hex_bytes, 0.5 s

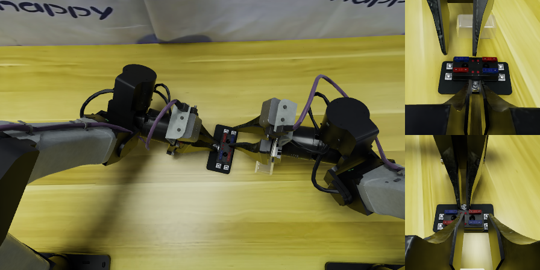R 55 550 128, -95 22 22, 23 1 97, 30. L 8 582 119, 95 22 -22, -22 -1 -97, 10. Camera 605, -2 97 23, 100 2 0

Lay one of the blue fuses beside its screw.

769804822800800800A6C800800800800800800FFF
